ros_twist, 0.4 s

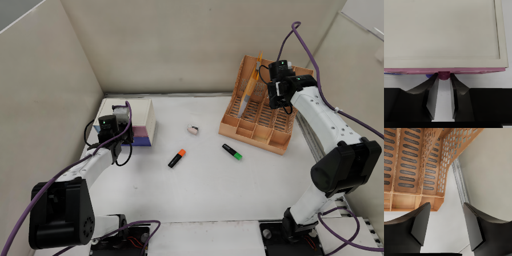R 416 -344 263, 58 -53 -61, -26 -84 48, 54. L 388 314 126, 86 -5 -51, -5 -100 0, 20. Camera -124 53 795, 62 -2 -78, -3 -100 0

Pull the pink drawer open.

right_twist: {linear: {x: 0.000, y: 0.000, z: 0.000}, angular: {x: 0.00, y: 0.00, z: 0.00}}
right_gripper: {position: 0.055}
left_twist: {linear: {x: -0.072, y: -0.002, z: -0.001}, angular: {x: 0.00, y: 0.00, z: 0.00}}
left_gripper: {position: 0.000}
